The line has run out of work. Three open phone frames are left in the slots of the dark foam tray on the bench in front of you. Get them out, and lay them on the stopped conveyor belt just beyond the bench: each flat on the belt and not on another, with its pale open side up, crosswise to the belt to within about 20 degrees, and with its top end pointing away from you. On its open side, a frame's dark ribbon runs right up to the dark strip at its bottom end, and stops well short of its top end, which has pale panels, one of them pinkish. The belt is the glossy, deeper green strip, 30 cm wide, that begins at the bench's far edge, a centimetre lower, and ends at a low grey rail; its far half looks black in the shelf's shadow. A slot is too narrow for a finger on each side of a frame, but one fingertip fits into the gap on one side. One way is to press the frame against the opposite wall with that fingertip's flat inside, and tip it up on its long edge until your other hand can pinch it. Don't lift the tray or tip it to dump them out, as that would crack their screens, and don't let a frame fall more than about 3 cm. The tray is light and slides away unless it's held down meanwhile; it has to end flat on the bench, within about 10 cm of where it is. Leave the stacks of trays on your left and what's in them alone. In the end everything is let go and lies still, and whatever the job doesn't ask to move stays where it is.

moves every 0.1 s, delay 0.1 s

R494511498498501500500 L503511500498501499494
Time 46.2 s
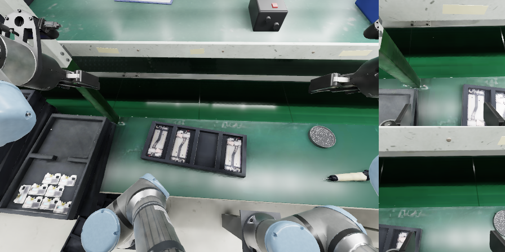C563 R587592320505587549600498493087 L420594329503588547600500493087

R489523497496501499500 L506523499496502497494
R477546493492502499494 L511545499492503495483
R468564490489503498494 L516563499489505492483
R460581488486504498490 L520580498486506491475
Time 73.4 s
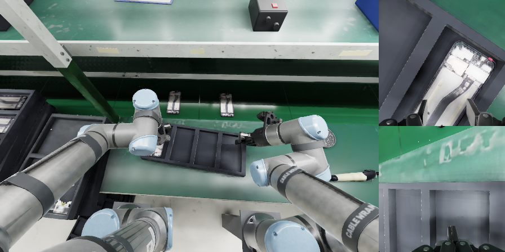C563 R549678315451585516584552485000 L455682324490599501404490472053

R527515469492497492500 L504501499495542506500
R516510482495498495500 L502500500497526504500
R509505490497499497500 L501500501499514502500
R504502496 L500499501500507501500
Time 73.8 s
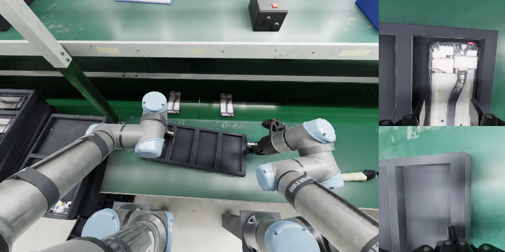C563 R556682306458590508589543484000 L457683324484599503402484514058

R502501498 L500499501500503501500
hold
hold
hold
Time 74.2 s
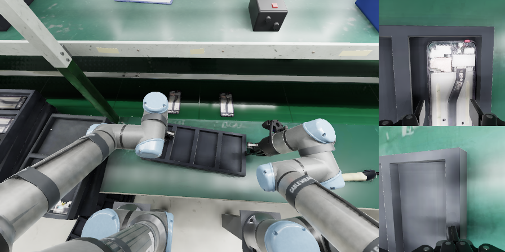C563 R557683305459591507589542483000 L457682324483599503403483518058

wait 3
R498501502 L499506502
R496503504 L499511503
R496505504 L499517503
R497507503 L499521502
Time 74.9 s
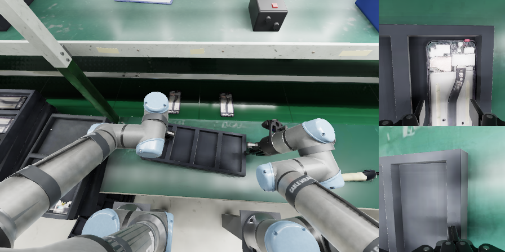C563 R557682306459591507589542483000 L457683324483598503403483518058

R498507501 L498520501
R499507500 L498518500
R500506498 L498514500
R500506498 L498511500
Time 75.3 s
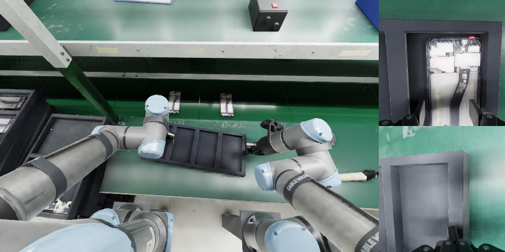C563 R556684306459591507589542484000 L456688325483598503403483518058

R500504498 L499507499
R500503498 L499505499
R500503498 L499503499
R500502498
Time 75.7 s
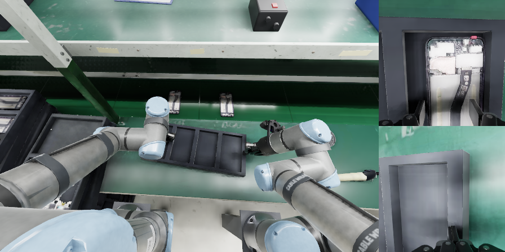C563 R556684306459591507589542484000 L456690325483598503403483518058

R500502498
R500502498
R500502498
R500502498
R500502498
R500502498 L500501500
R500502498
R500502498
R500502498
R500502498
R500502498
R501502498
R501502498
R501502498
R501502498 L500498500
R500502498 L501497500
R500502498 L500498500
R500502498
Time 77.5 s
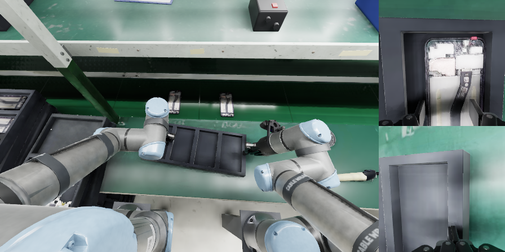C563 R556684306459591508589542484000 L456690324483599503403483518058

R501502498 L498499501
R501502498 L497499502
R501502498 L496500502
R501502498 L496500502
R500502498 L497500501
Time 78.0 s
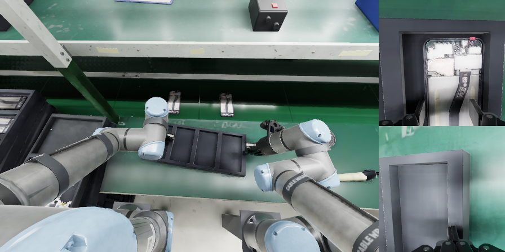C563 R556684306459591508589542484000 L455690325483599503403483518058

R500502498 L498500501
R500502498
R501502498
R501502498
R501502498
R501502498
R500502498
R500502498 L499498498503493499500
R500502498 L498497497506487499500
R501502498 L498494496515484498500
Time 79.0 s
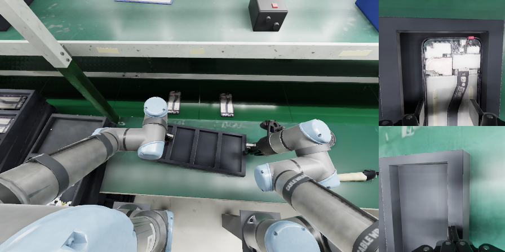C563 R556684306459591508589542484000 L455690325484599503403483517058

R501502498 L498491497523484498500
R501502498 L498488498529489499500
R501502498 L497486500533494500500
R501502498 L496483501533502505500
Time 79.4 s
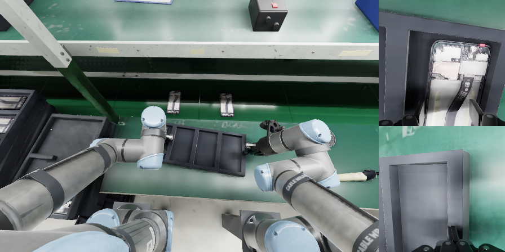C563 R556684306459591508589542484000 L455689324484597517401483502058

R501502498 L496480503532508510500
R501502498 L496476504526514519500
R501502499 L497474504519518526500
R501502499 L496472504513519531500
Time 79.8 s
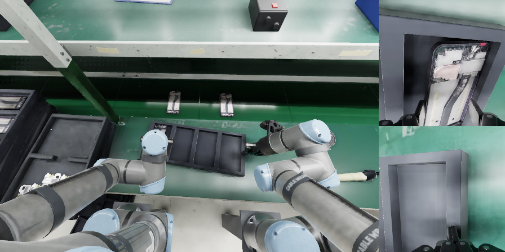C563 R556684306459591507589542484000 L454685325479588542403475502058

R501502499 L495472504508518534500
R501502499 L494475503498510532492
R501502498 L493479502490501529492
R501502498 L494487501481491523480
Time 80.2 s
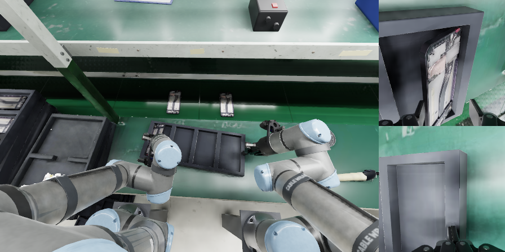C563 R556685306459591507589542484000 L452679326463577552414451513058

R501502498 L496493500474483518480
R501502498 L499497499472480514471
R501502498 L501500498472479510473
R501502498 L505502497478483507460
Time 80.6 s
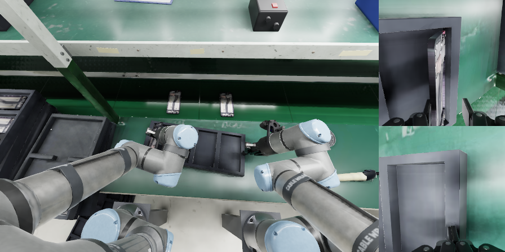C563 R556685306459591507589542484000 L451677326446578532421440514039

R501502498 L508503497485488505462
R501502498 L509500497490493501473
R501502498 L508498498494496498477
R501502498 L508489499495498488488
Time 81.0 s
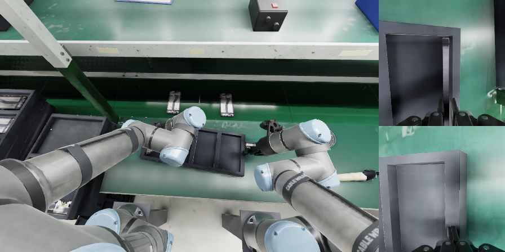C563 R556685306459591507589542484000 L452678325440579513422439515009

R501502498 L508482499495499479493
R501502498 L507475500494500468493
R501502498 L507470500493500459493
R501502498 L506471500496490456493
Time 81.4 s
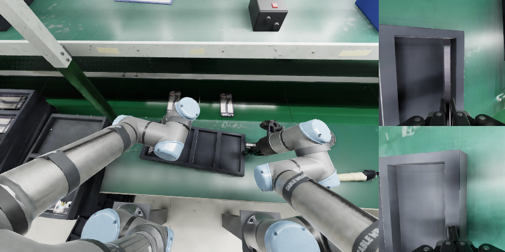C563 R556685306459591507589542484000 L454675325453588508414452516007

R501502498 L506473500498480455493
R501502498 L506478502502460462493
R501502498 L506483503504443470493
R501502498 L507489506505427480493
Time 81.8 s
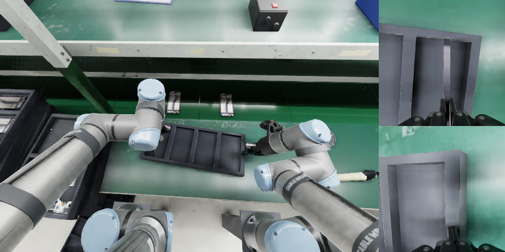C563 R556685306459591507589542484000 L455670324486599501401486502007

R501502498 L508493507504416488493
R501502498 L509495509502409494493
R501502498 L510497509501405497493
R501502498 L511498511501402498493
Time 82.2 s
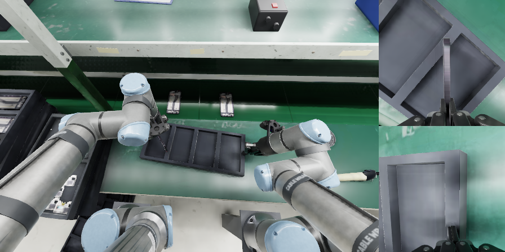C563 R556685306459591507589542484000 L457668326499600500419499442007

R501502498 L513499512500399499493
R501502498 L515499513499395499493
R501502498 L517499515499391498493
R501502498 L520499517493389493493
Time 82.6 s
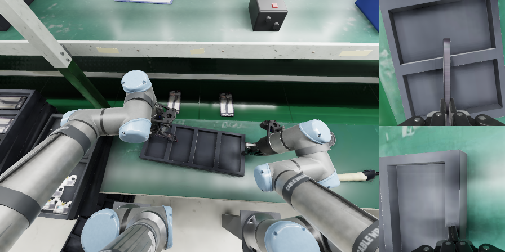C563 R556685306459591507589542484000 L459668328500600499474499403007

R501502498 L522499518489387488493
R501502498 L528501522480388479493
R501502498 L532502526472390469493
R501502498 L543505536464400459493
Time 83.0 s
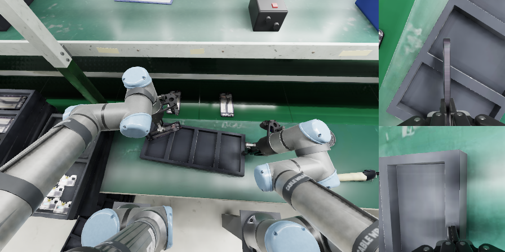C563 R556685306459591507589542484000 L463668330508600497544494410007

R501502498 L552507545460412450493
R501502498 L566509559462433446493
R501502498 L575509570468452447493
R501502498 L584510581478469455493
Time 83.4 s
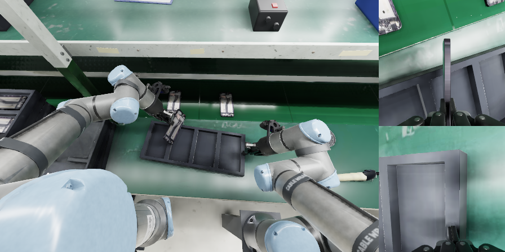C563 R556685306459591507589542484000 L476670340550586490580450468007

R501502498 L591511588485480463493
R501502498 L571509569491489475493
R501502498 L551506547495494484493
R501502498 L531503526498497491493
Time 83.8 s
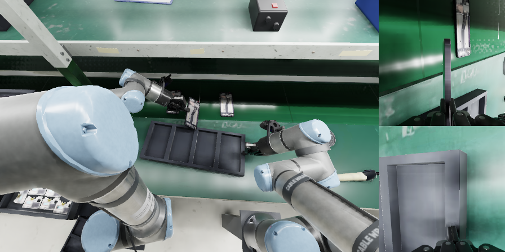C563 R556685306459591507589542484000 L495673359577564492563423492007

R501502498 L516501513499499496493
R501502498 L508500506
R501502498 L504500503
R501502498 L502500501
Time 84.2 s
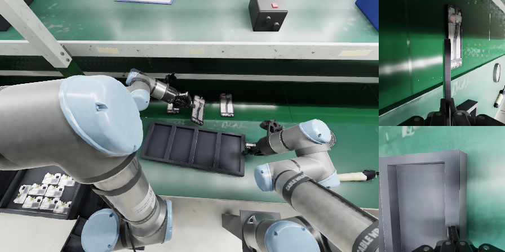C563 R556685306459591507589542484000 L500673364580560493559420495007

R501502498
R501502498
R501502498
R501502498
R501502498 L520503521500499499493
R501502498 L540507543500497499493
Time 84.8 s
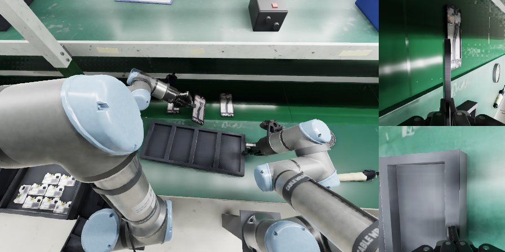C563 R556685306459591507589542484000 L501673364580559493559420495007

R501502498 L541515558500497499493
R501502498 L535522566
R501502498 L523529558
R501502498 L514535549
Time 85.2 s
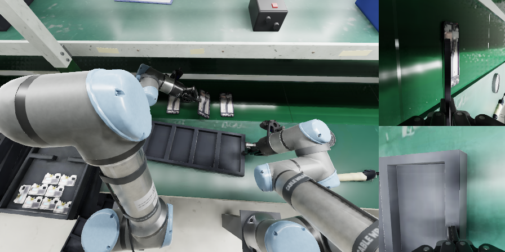C563 R556685306459591507589542484000 L509676376581559494559419496007

R501502498 L507533533
R501502498 L504530521
R501502498 L502524511
R501502498 L501518506
